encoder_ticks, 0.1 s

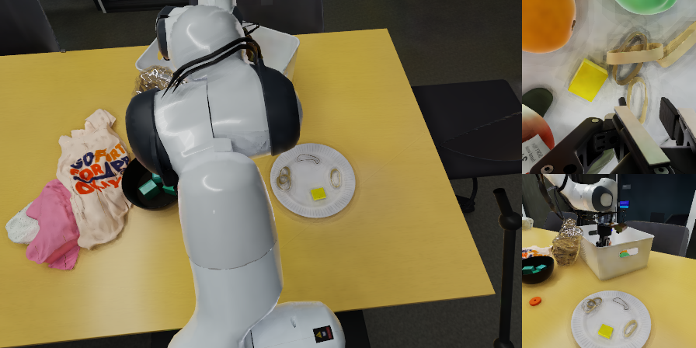R joints 1 38 -5 -87 9 119 -107, 680 -25 42, -10 7 -99, -99 -14 9, 36. Camera -7 -8 820, 47 -9 -88, -19 -98 0
2055,2477,1992,1061,2150,3398,834,36

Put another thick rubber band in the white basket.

2057,2477,1987,1062,2149,3397,833,36
